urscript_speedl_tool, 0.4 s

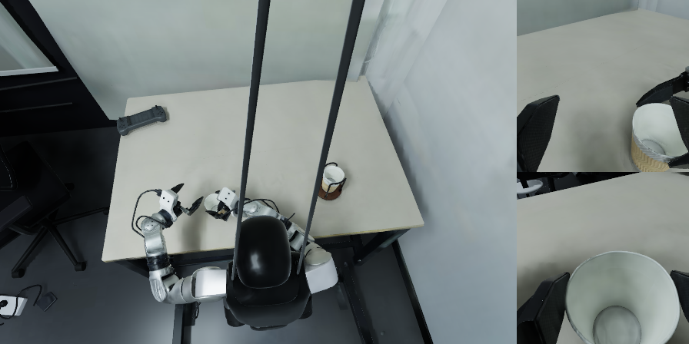R -178 963 423, -88 33 34, 37 1 93, 72. L -241 890 430, 56 20 80, 82 -1 -57, 82. Camera 1049, -2 87 49, 100 2 0

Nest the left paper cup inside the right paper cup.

speedl(in_tool([0.033, 0.070, -0.094, -0.04, 0.00, 0.02]), a=5) # right
rq_move(40) # right
speedl(in_tool([0.000, 0.000, 0.000, 0.00, 0.00, 0.00]), a=5) # left
rq_move(1) # left
